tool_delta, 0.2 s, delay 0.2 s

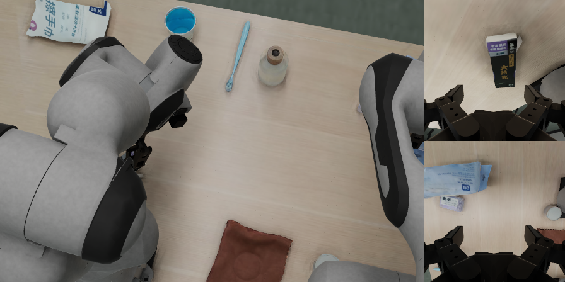R 347 1020 402, 0 100 -1, -24 -1 -97, 85. L -199 1224 415, -47 84 -26, 43 -4 -90, 85. Camera 1334, 0 94 33, 100 0 0

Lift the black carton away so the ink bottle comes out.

L501511518498494492500
